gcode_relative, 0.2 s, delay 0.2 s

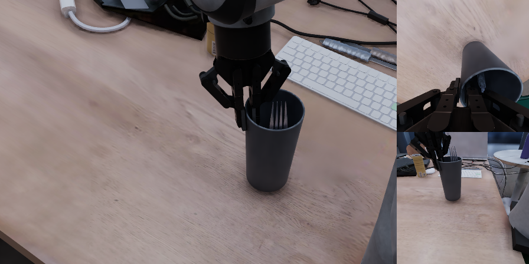R 313 -46 151, -26 10 -96, -53 -85 5, 7. Camera -107 412 802, 51 -44 -74, -66 -76 0

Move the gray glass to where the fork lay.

G91 G1 X-1.2 Y21.6 Z0.8 A0.0 B-0.2 C-5.0 S0.0
